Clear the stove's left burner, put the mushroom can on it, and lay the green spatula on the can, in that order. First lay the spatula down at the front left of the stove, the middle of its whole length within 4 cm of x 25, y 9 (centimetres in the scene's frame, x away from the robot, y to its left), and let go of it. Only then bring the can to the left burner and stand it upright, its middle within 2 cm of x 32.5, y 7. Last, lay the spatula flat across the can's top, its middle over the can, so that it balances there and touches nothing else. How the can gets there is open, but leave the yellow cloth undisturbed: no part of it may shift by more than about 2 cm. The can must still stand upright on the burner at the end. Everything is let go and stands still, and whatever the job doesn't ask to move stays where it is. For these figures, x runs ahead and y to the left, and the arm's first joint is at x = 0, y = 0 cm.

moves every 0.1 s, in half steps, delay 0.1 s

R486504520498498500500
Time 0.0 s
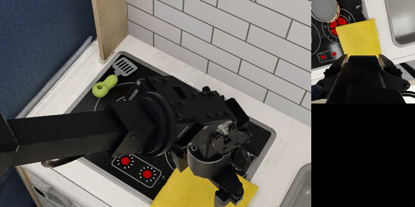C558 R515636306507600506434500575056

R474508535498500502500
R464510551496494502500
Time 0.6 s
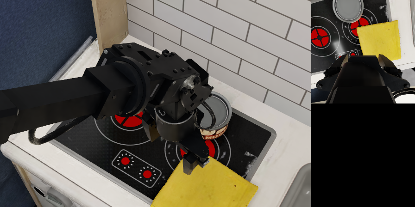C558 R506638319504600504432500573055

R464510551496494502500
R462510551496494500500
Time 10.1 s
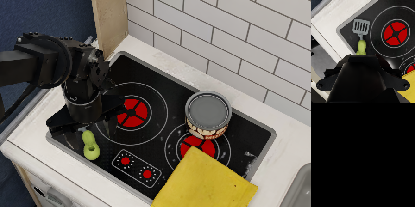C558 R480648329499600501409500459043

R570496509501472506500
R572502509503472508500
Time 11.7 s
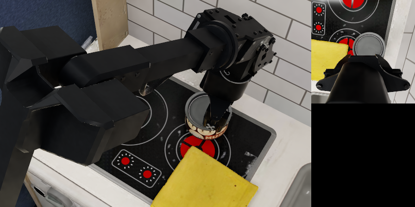C558 R525648336490599504460499408043

R523500503500490504500
R519498504500490504500
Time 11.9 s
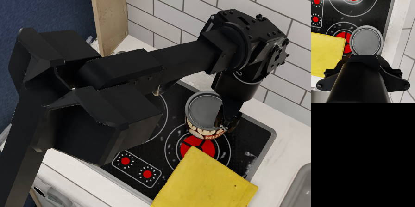C558 R527648337489599504463500407043

R517498504502492504500
R516498502500494504500
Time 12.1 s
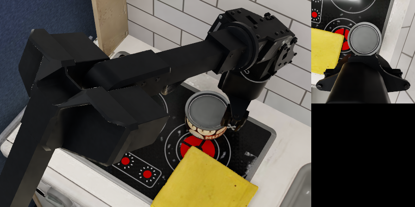C558 R529648337488599504466500406043

R514498502500494504500
R512498502500492502500
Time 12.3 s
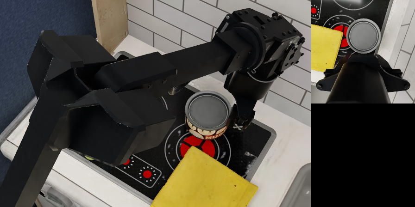C558 R530648337488599504468500405043

R512498502500492502500
R508498501
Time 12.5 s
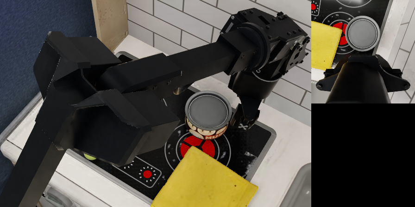C558 R531648338487599504470500404043

R504498500
hold
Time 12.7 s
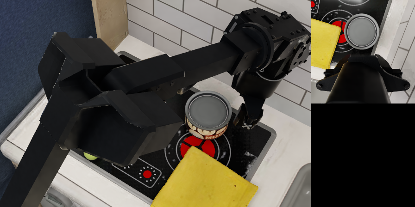C558 R532649338487599504471500404043

hold
hold
R500496500
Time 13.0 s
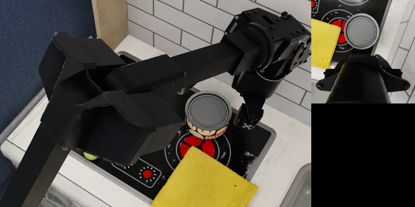C558 R532648338487599504471500404043

hold
hold
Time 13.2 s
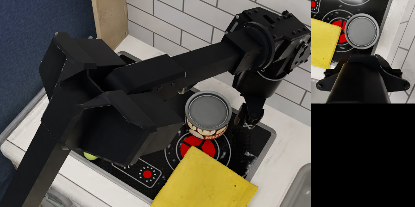C558 R532648338487599504472500404043

hold
hold
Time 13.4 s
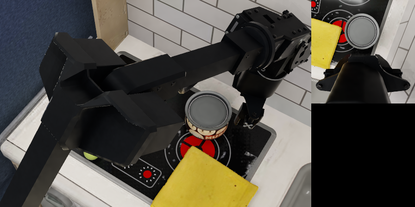C558 R532648338487599503472499404043

R496524500
R494548501
R489556505
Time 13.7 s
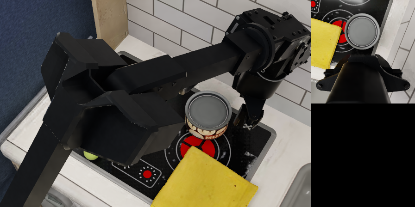C558 R532650338487599503472499404043

R481552506500498502500
R477526513502500500500
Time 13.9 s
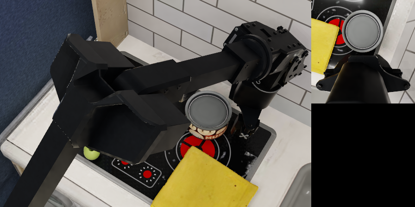C558 R532656337486599503471499404043

R474504515504502498500
R464492521503498496500
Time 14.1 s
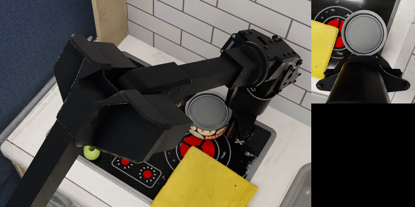C558 R530659337486599503472499404043

R456486522503496496500
R450486522503494496500
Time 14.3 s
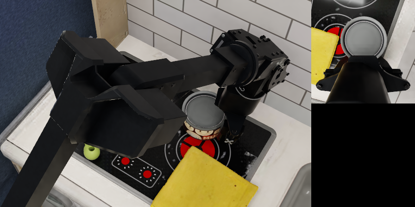C558 R527659338486599503472499404043

R448492519504492498500
R446492519504492498500
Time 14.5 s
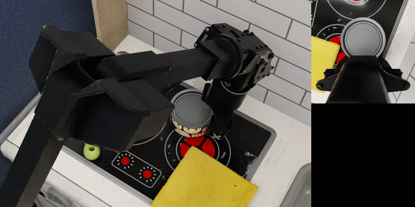C558 R522658339486599503475499403043

R444494519504494498500
R444492521504494498500
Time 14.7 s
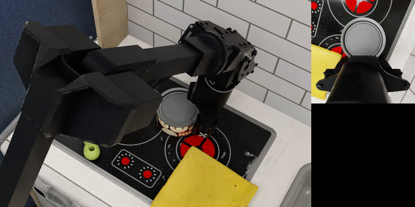C558 R517658340486599502477499403043

R446494519504494498500
R464494515
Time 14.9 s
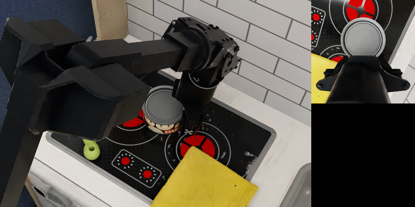C558 R511658342486599502480500402044

R469494514502496500500
R469494514
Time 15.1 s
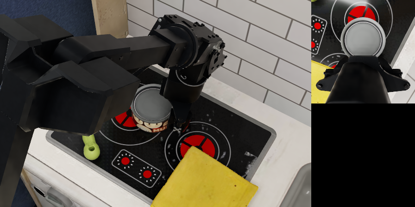C558 R509658342486599502482499402044

R466494514504498498500
R473494511
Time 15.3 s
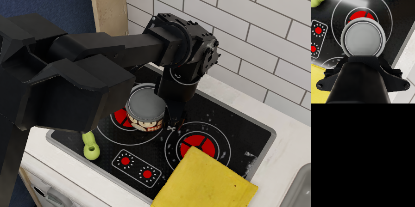C558 R506658343486599502482499402044

R479494511
R481494510504498498500
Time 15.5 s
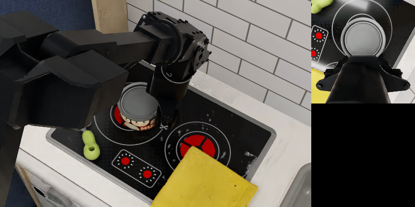C558 R504658343486599502483499401044

R479494511
R479494511
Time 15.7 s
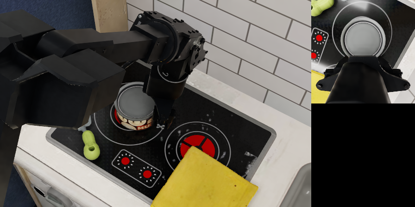C558 R503658344486599502484499401044

R481494510504498500500
R479496509
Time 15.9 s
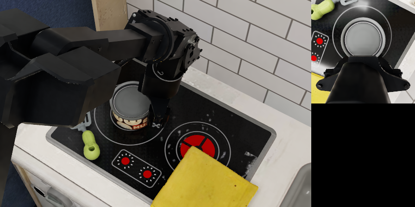C558 R501658344486599502485499401044

R483496508
R491496507
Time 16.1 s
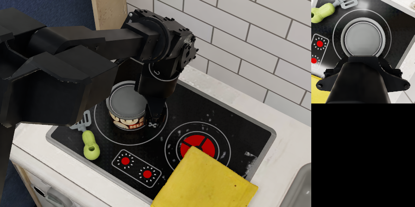C558 R500658344486599502485500401044

R495496507
R495496507
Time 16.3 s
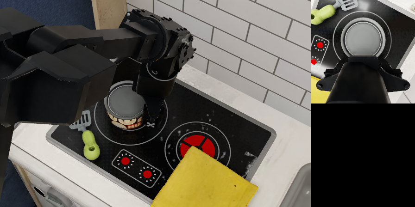C558 R500658344486599502486499401044

R495496507
R495496507
R497496506
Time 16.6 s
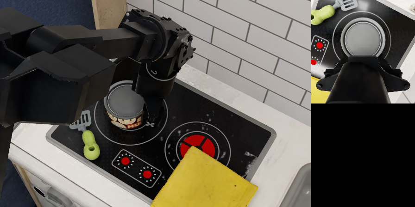C558 R499658344486599502486500401044

R498496502
hold
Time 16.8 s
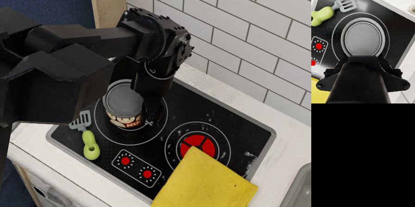C558 R499658345486599503486501401044

hold
hold
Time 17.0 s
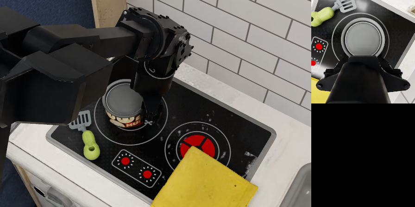C558 R499657345486599503485501401044

hold
R520494496
R539490491498498500500
R531466492
R523444489498502498500
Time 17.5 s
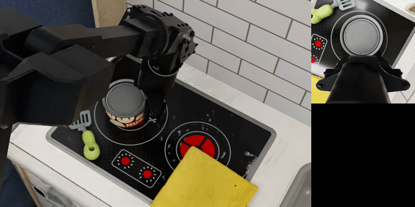C558 R501656345486599503485501401044

R500448488498508498500
R486460486496514497500
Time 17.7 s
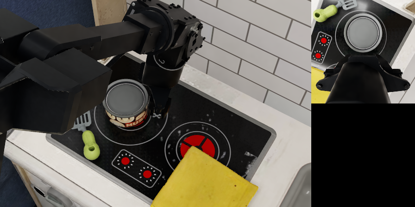C558 R502651345486599504484501401044

R480480484495522495500
R478494483495528495500
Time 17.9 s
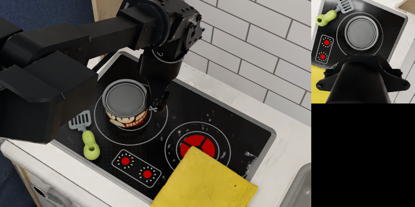C558 R501647343487599505475501403044

R474500483495530495500
R475500481495530495500
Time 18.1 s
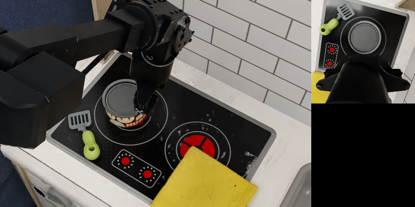C558 R498647342488599504463500407044

R473500481497530494500
R476500483497530494500
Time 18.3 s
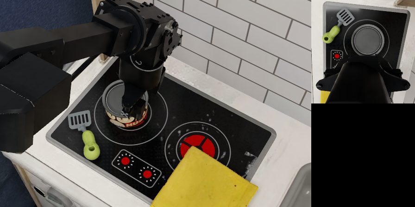C558 R495647340490599505450499413044

R474500483495528495500
R473502481495528495500
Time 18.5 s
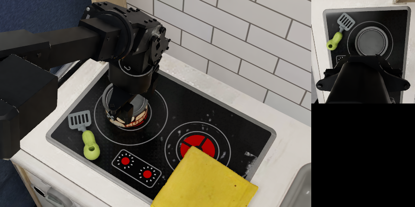C558 R492647338492600505440499420044

R473502481497530494500
R473502481497530494500
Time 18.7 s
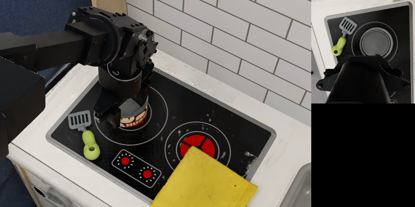C558 R489647337493600505430499429044

R476500483495528495500
R474500483495528495500
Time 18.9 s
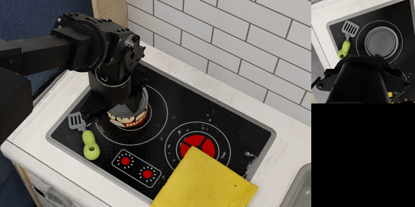C558 R486647335495600504421499439044

R476502485497526494500
R480502486498520496500
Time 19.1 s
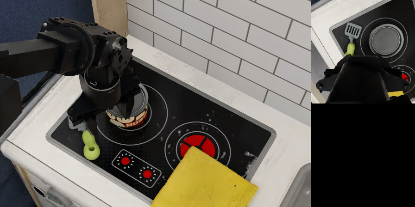C558 R484648333497600503414499449044

R486500488498516496500
R493500493498506496500
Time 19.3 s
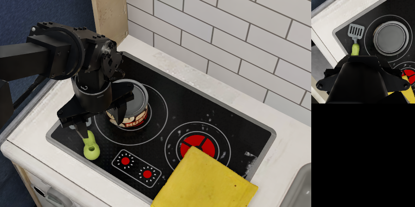C558 R482648332497600503410499457044

R493500495498504496500
R493500493498510496500
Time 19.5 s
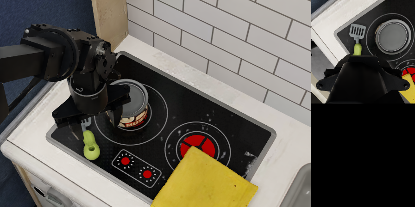C558 R480648332498600502408499460044

R491500491498510496500
R491500493500512496500
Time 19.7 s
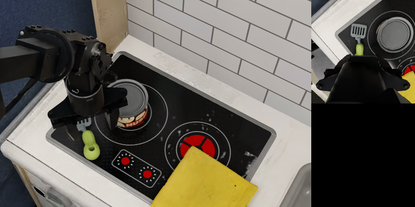C558 R479648331498600502406499465044

R493500493500508496500
R498500496
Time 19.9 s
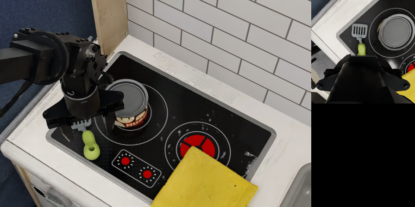C558 R478648330499600502405500470044

hold
hold
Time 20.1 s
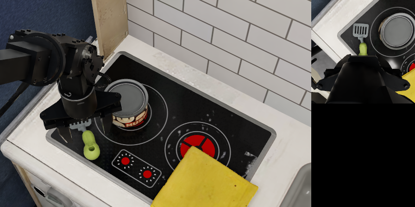C558 R478648330499600502404500471044

R504500500
R504500500
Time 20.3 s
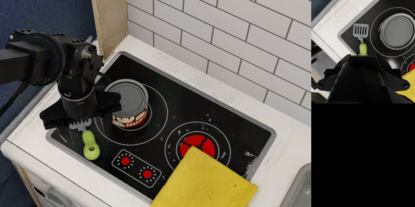C558 R478648330500600502404500471044

hold
hold
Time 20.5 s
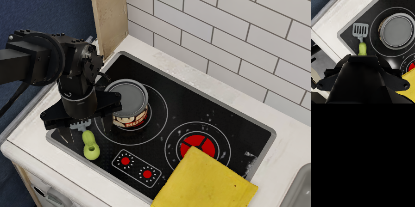C558 R478648330500600501405501470044

hold
R500520498498500500500
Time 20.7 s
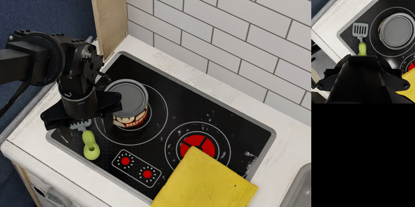C558 R478648330500600501405501470044

R499542492494500503500
R497548490492498503500
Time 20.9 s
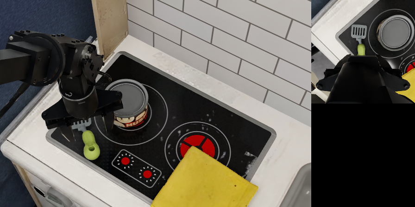C558 R478649331501600503405502470044

R497548490494498503500
R499544494
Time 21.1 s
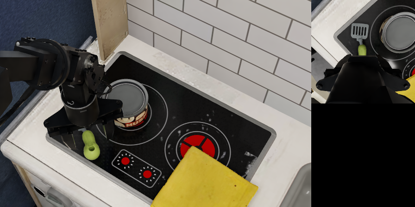C558 R478654330501600502405501470044

R499542492
R499528492496498502468
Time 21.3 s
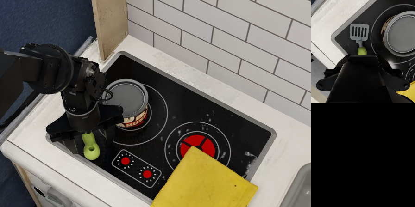C558 R478658330501600502405501470044

R499514492496498502468
R500506496498500500482
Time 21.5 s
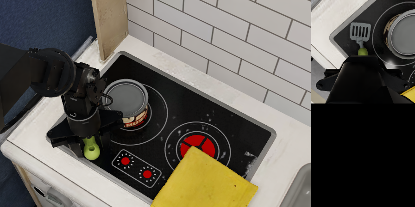C558 R478660330501600501405501469026

R500504496498500500491
R500506496498500502490
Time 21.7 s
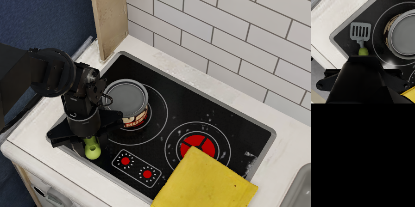C558 R478660330501600501405501468022

R501506496498500502490
R502472500500500500490
R502440504
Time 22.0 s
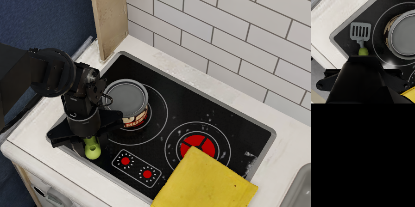C558 R478659330500600500405501468022

R503426506504502500490
R503426510506502497490
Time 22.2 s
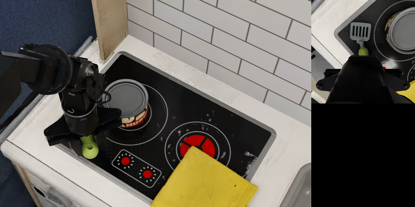C558 R477655329500600499405499468022

R503454508
R503480506
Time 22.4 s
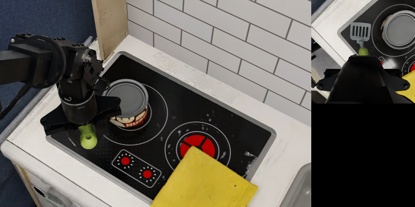C558 R478649329500600500405500468022

R502492502
R502492502
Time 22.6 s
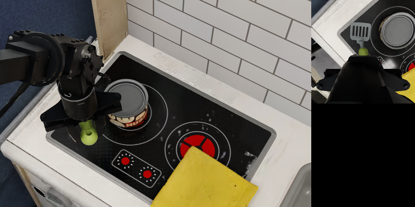C558 R478648329500600501405500469022

R502492502
R502492504
R502494502
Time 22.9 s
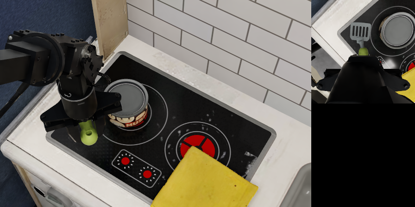C558 R478648329500600500405500468022

R500496502
hold
